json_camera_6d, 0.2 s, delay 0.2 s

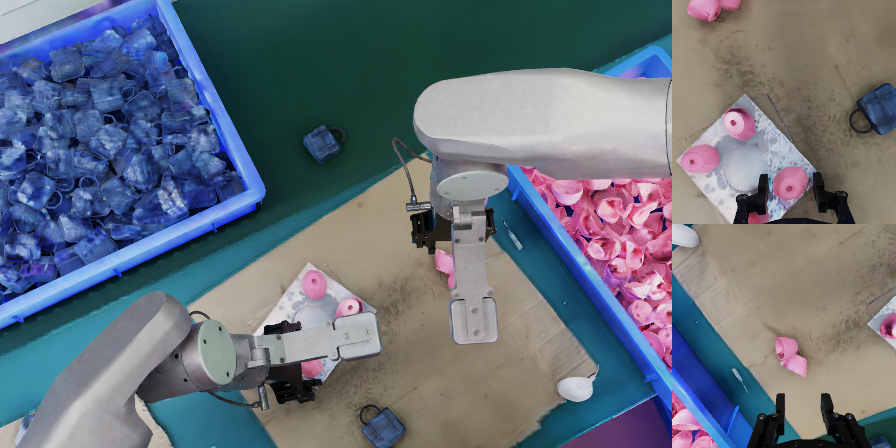R 128 20 942, 7 35 93, -100 8 5, 34. L -36 162 983, 41 15 90, 20 95 -25, 44. Camera 1011, 0 -32 -95
{"right": {"position": [0.128, 0.020, 0.942], "rotation": [0.058, 0.933, -0.356, -0.996, 0.080, 0.045], "gripper": 0.034}, "left": {"position": [-0.036, 0.162, 0.983], "rotation": [0.890, -0.281, -0.360, 0.199, 0.948, -0.248], "gripper": 0.044}}

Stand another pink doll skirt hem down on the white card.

{"right": {"position": [0.125, 0.032, 0.947], "rotation": [0.068, 0.944, -0.323, -0.985, 0.114, 0.127], "gripper": 0.033}, "left": {"position": [-0.041, 0.147, 0.947], "rotation": [0.856, -0.344, -0.385, 0.269, 0.934, -0.236], "gripper": 0.045}}
